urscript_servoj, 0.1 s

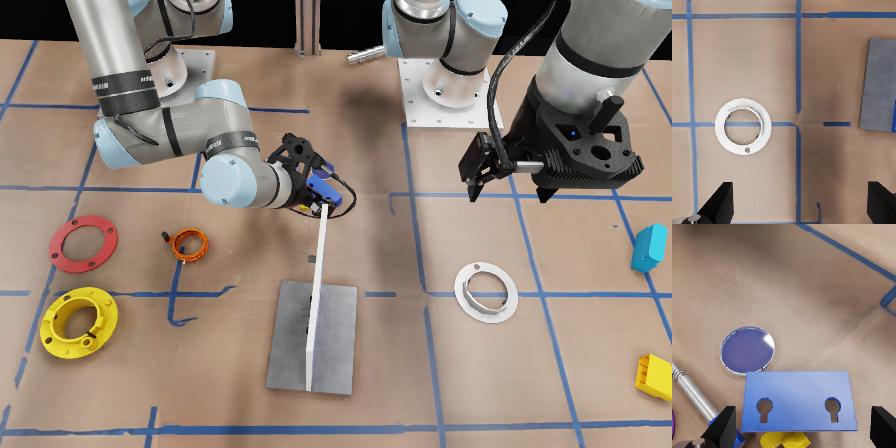R joints 107 -67 115 -117 -57 -126, 339 24 47, -46 44 -77, 69 72 0, 88. L joints -88 -94 -86 -85 90 2, 549 264 354, 7 0 -100, 0 -100 0, 88. Camera 850 11 814, -49 6 -87, 2 100 6
servoj([1.8639, -1.1626, 2.0023, -2.0372, -0.9864, -2.2022]) # right
rq_move(0) # right
servoj([-1.5300, -1.6438, -1.5037, -1.4883, 1.5742, 0.0399]) # left
rq_move(0) # left

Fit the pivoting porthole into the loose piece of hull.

servoj([1.8703, -1.1597, 2.0051, -2.0466, -0.9889, -2.1942]) # right
